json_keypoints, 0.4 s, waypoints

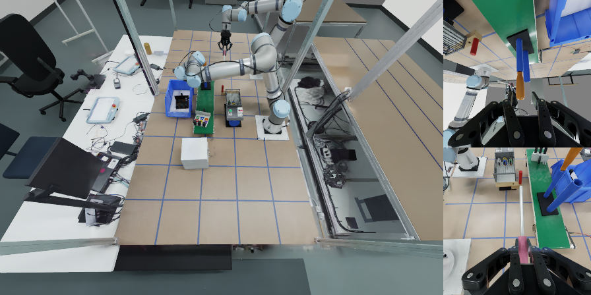R 402 -272 236, 2 43 -90, 100 -2 1, 21. L 588 47 308, -31 -85 -42, 94 -34 0, 48. Camera 461 1142 1032, -4 -49 -87, -100 0 5
{"right": {"points": [400.0, -324.3, 343.8, 381.9, -271.7, 235.6, 422.4, -272.6, 236.0]}, "left": {"points": [624.7, 149.8, 358.4, 619.8, 35.7, 308.1, 555.5, 59.1, 307.9]}}

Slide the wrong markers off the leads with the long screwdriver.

{"right": {"points": [379.6, -193.0, 235.9, 366.9, -138.0, 129.6, 387.1, -137.0, 129.6]}, "left": {"points": [624.7, 149.8, 358.7, 620.0, 35.7, 308.2, 555.3, 59.1, 308.2]}}
